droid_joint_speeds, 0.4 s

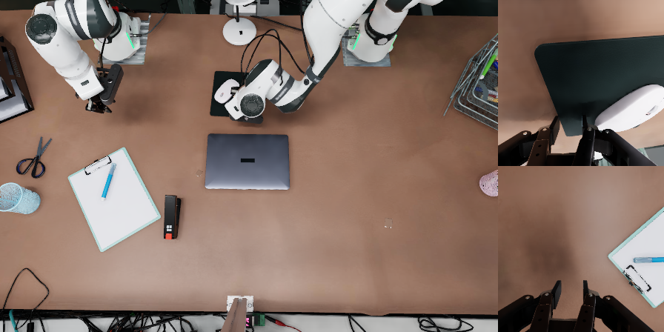R joints 10 -20 3 -161 1 140 -66, 350 -447 154, -1 0 -100, 98 -19 -1, 37. L joints -35 42 -21 -107 -23 122 -32, 201 23 17, -63 -3 -77, -8 -99 10, 37. Camera 858 28 1039, -31 0 -95, -1 100 0

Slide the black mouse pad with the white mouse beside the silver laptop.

[0.00, 0.00, 0.00, 0.00, 0.00, 0.00, 0.00, 0.58, -0.03, 0.06, 0.01, 0.10, 0.02, -0.03, -0.03, 0.58]
